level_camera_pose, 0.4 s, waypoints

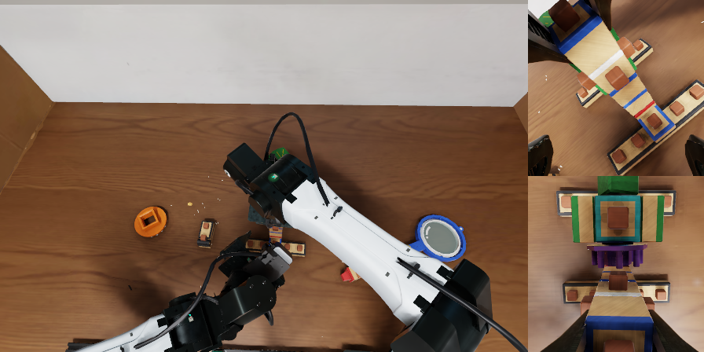R 16 590 239, 4 97 26, 99 -1 -13, 31. L -18 614 166, 32 52 79, 71 42 -57, 79. Camera 754, -2 87 49, 100 2 0
R504648310504597526599499487031 L496653292532552579571542443079

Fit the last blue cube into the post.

R504648310504597525599499487056 L496654292532552579571542443080
